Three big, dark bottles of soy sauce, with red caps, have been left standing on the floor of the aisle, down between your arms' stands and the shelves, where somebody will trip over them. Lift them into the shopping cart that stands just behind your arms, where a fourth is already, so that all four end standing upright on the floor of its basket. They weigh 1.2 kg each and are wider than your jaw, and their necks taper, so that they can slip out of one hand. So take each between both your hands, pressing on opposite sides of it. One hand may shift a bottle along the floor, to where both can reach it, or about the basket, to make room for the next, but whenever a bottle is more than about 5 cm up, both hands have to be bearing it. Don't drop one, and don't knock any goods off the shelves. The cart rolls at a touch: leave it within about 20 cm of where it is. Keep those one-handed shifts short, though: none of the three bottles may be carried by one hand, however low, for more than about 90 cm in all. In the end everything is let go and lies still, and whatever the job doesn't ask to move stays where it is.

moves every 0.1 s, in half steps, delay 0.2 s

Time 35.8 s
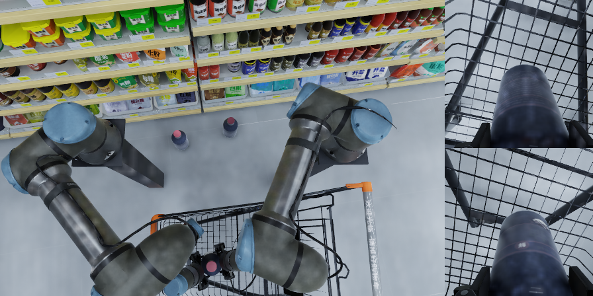C577 R500864209467593487532498405079 L487864204527596508468501595080

R514420507 L484414495
R508398501 L486386495
R498394500502500498500 L478360493500498498500
R494406500 L471356490
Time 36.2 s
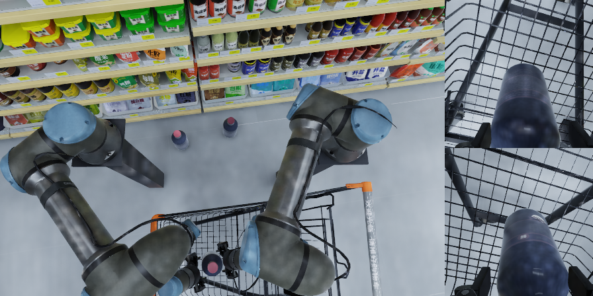C577 R503856211467593487532498405079 L484855203527596507468502595079

R484424495502500494500 L463352484502498498500
R480434493503500492500 L459352483504500498500
R477450490505500490500 L459360481504500496500
R479458491505500490500 L459370481
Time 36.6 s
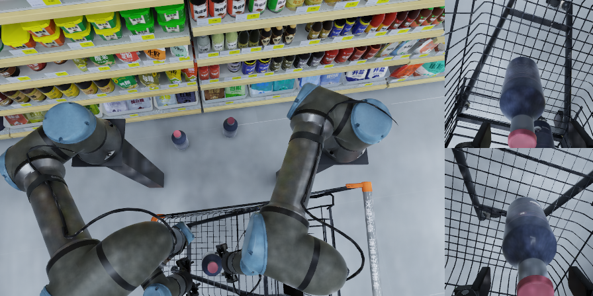C577 R501839211469595489532499405079 L477826201528596509467501594079

R481470491503500492500 L467394484500500496500
R483474491502500494500 L471410486
R486482493 L481440491
R490486493 L486456493500500498500
